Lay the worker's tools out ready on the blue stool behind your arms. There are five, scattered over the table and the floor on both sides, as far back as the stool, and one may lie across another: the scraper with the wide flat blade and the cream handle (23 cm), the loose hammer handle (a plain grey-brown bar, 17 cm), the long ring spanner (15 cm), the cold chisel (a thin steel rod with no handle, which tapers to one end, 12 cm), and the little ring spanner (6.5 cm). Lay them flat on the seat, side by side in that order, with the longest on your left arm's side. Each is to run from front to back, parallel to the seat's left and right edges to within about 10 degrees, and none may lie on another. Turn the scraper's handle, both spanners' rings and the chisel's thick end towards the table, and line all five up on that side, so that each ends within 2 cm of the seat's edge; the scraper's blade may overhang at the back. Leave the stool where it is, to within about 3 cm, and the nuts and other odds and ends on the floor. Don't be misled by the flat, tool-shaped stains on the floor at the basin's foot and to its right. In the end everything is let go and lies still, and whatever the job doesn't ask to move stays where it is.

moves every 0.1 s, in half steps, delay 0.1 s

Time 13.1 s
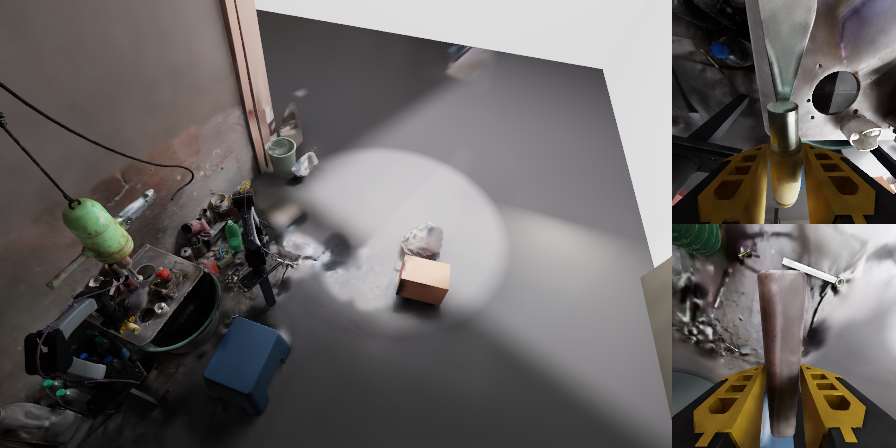C551 R389897510505600494600494499029 L277836383504600497538501592029

R499500504
R499500504
R499500504
R499500504
R499500504
R499500504
R488494492501496501490
R480486481500494500490
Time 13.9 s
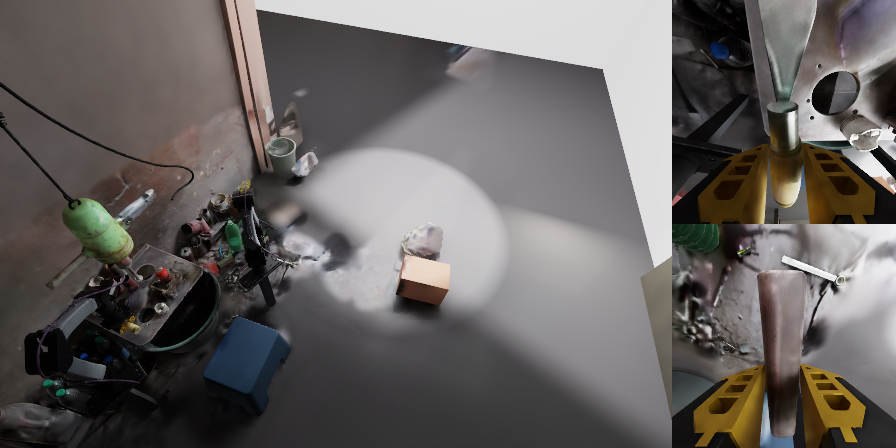C551 R389897510505600494600494499029 L277836383504600497538501592029

R466476457500490500490
R462472436497488497490
R460470420494488497490
R461470419493490496490
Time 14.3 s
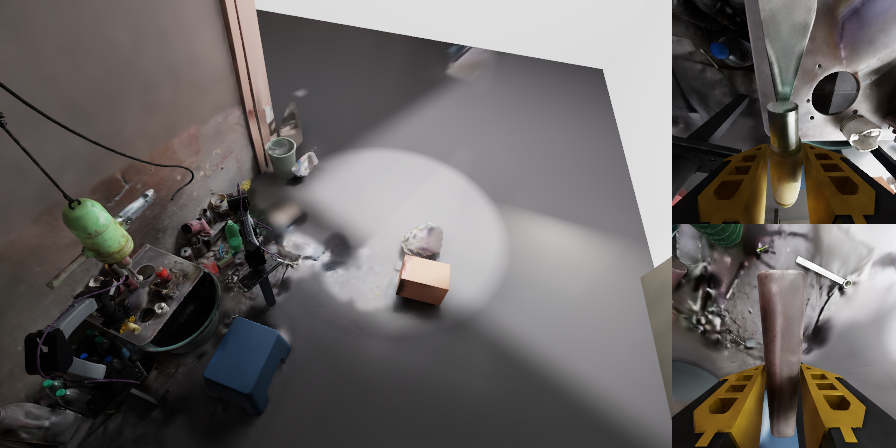C551 R381892504506600497599495510029 L277836383504600497538501592029

R464470422494490494490
R467470419493492493490
R471470414493492493490
R477468411491492492490
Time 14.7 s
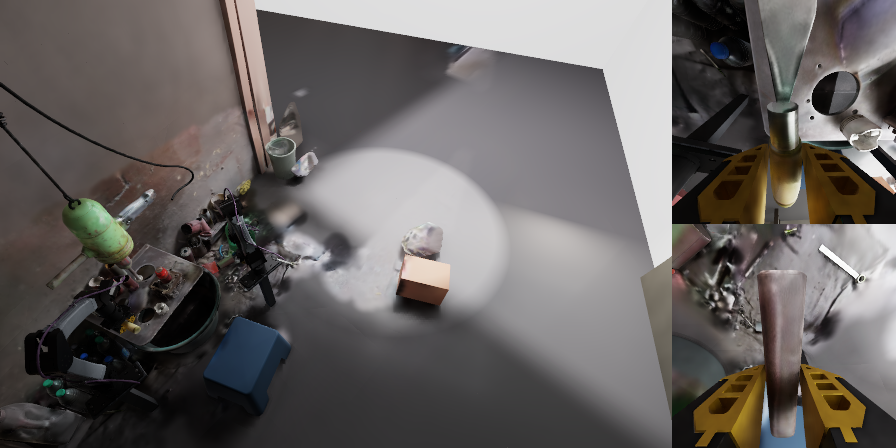C551 R373887496506600499598494520029 L277836383504600497538501592029

R482466411491494492490
R485466411490494490490
R491466411490494490490
R494466408490492488490
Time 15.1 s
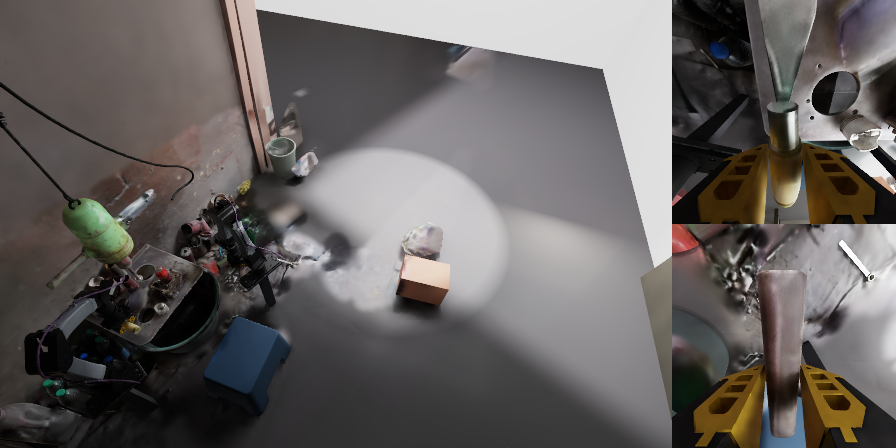C551 R365880483506600501595494531029 L277836383504600497538501592029

R496464408490492488490
R495462412490492488490
R494460417491494489490
R490458418490492490490
